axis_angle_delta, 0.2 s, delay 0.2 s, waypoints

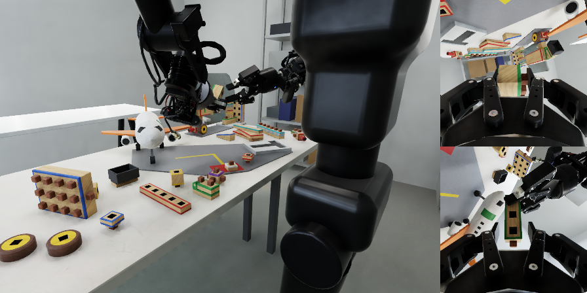R 347 -26 229, 47 84 -27, -40 47 78, 50. L 371 43 191, 46 -80 -39, 89 41 21, 44. Camera -131 587 296, 62 -73 -29, -77 -64 0

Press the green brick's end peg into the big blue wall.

right position: 0.8 1.3 -0.5; rotation: 0.43 0.77 -0.47 0.1; gripper: 5.2
left rotation: 0.49 -0.71 -0.51 0.6; gripper: 0.0
